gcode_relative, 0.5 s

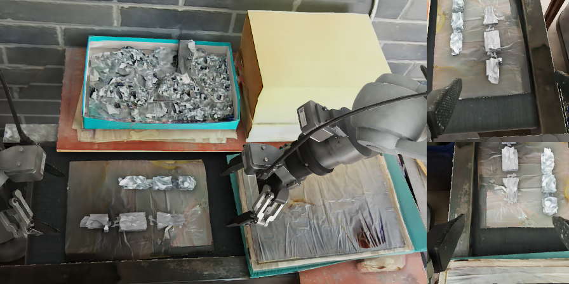R 488 36 121, 0 57 -82, 100 0 -1, 89. L 483 293 129, -1 -58 -82, -100 1 1, 89. Camera 150 205 866, 50 -18 -84, -10 -98 15

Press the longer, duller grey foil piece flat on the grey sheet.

T1 G91 G1 X-2.6 Y-7.7 Z5.7 A0.0 B0.0 C0.0 S89.6
T2 G91 G1 X-1.6 Y14.9 Z6.0 A0.0 B0.0 C0.0 S90.4
